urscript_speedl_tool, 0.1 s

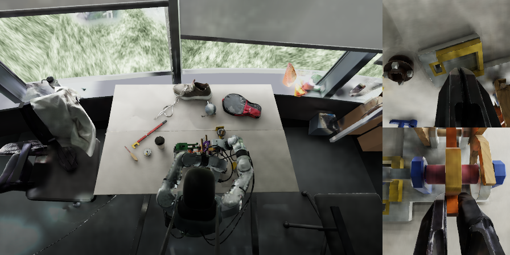R 161 1103 415, -64 77 -3, -6 0 100, 10. L 140 1092 301, -12 98 16, -96 -16 24, 0. Camera 1154, 2 89 46, 100 -2 0

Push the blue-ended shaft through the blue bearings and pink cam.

speedl(in_tool([0.000, 0.000, 0.000, 0.00, 0.00, 0.00]), a=5) # right
rq_move(255) # right
speedl(in_tool([-0.020, 0.007, 0.002, 0.00, 0.00, 0.00]), a=5) # left
rq_move(255) # left
